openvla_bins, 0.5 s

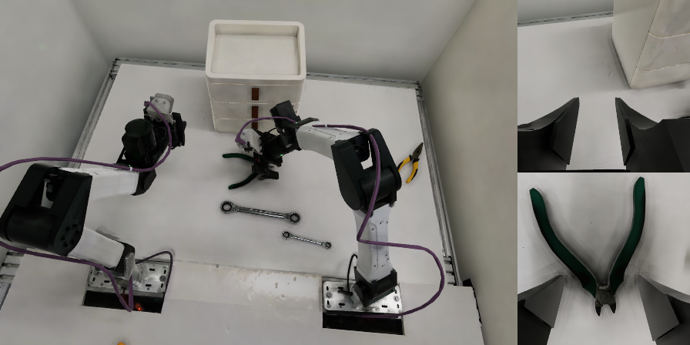R 1 -27 995, -69 32 65, -7 -92 38, 88. L -237 -146 910, 22 -74 63, 97 21 -9, 41. Camera 896, 2 -46 -89

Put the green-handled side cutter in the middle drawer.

128 128 128 128 128 128 249 128 128 128 128 128 128 117
